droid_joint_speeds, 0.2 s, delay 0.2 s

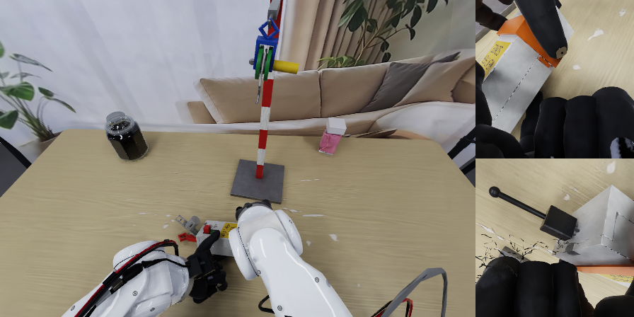R joints -86 -88 57 -102 -104 10 65, 395 -47 68, -17 24 -96, -94 24 23, 75, tips -18 -83 212, 2 -188 207, -4 -128 129, 4 -129 100, 23 -132 101. L joints 94 -68 -58 -111 -101 30 70, 360 29 67, 82 -56 -15, -27 -14 -95, 60, tips -36 120 201, -19 195 196, -21 139 96, -6 135 87, 10 128 81. Camera 161 -12 621, 68 1 -74, 0 -100 -1

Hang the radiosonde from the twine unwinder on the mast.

[0.00, 0.00, 0.00, 0.00, 0.00, 0.00, 0.00, 0.67, 0.000, 0.000, 0.000, 0.000, 0.000, 0.000, 0.000, 0.000, 0.000, 0.000, 0.000, 0.000, 0.000, 0.000, 0.000, -0.08, 0.00, 0.06, 0.06, -0.02, -0.04, -0.01, 0.33, 0.000, 0.000, 0.000, 0.000, 0.000, 0.000, 0.000, 0.000, 0.000, 0.000, 0.000, 0.000, 0.000, 0.000, 0.000]
